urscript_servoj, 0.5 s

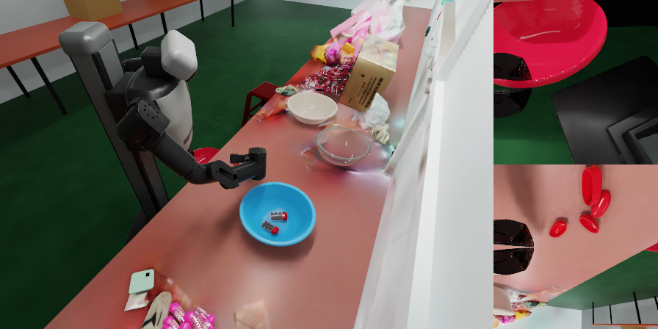R joints -46 -6 67 -55 66 -46 10, 370 211 41, -5 83 -55, -4 55 83, 0. L joints 75 11 16 -110 -97 -23 4, -21 277 -75, 46 -23 -85, -76 38 -52, 7. Camera 386 -888 1030, -4 71 -70, 100 5 0
servoj([-0.8036, -0.1087, 1.1767, -0.9566, 1.1558, -0.7997, 0.1748]) # right
rq_move(255) # right
servoj([1.3003, 0.1888, 0.2721, -1.9207, -1.6874, -0.3968, 0.0676]) # left
rq_move(235) # left

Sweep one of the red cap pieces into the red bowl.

servoj([-0.6994, -0.1708, 1.2511, -1.1109, 1.1466, -0.6430, 0.2001]) # right
rq_move(255) # left
